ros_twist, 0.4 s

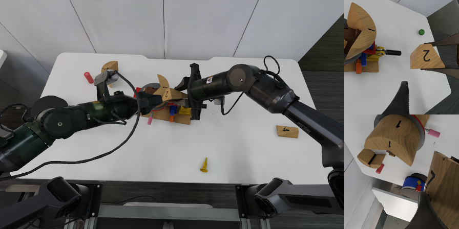R 287 -27 291, 25 63 -74, -95 0 -32, 37. L 234 63 344, 51 -70 -50, -24 -67 70, 79. Camera -12 3 765, 44 -2 -90, 0 -100 2

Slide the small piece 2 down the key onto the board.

right_twist: {linear: {x: 0.000, y: 0.000, z: -0.001}, angular: {x: 0.00, y: 0.00, z: -0.01}}
right_gripper: {position: 0.000}
left_twist: {linear: {x: 0.000, y: 0.000, z: 0.000}, angular: {x: 0.00, y: 0.00, z: 0.00}}
left_gripper: {position: 0.080}
